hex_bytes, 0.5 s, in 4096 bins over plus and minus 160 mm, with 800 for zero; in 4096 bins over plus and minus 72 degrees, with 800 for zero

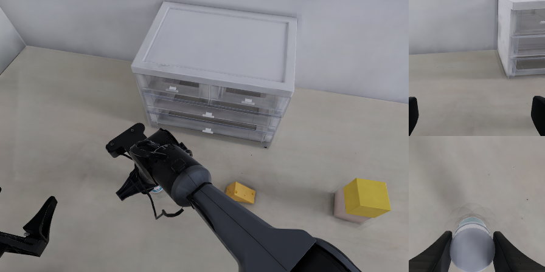R -119 553 235, -22 94 25, 74 -1 67, 35. L -318 443 146, 18 22 96, 98 7 -20, 98. Camera 634, 0 85 53, 100 0 0

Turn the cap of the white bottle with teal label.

7EF7F38417FF804803FFF800800800800800800000
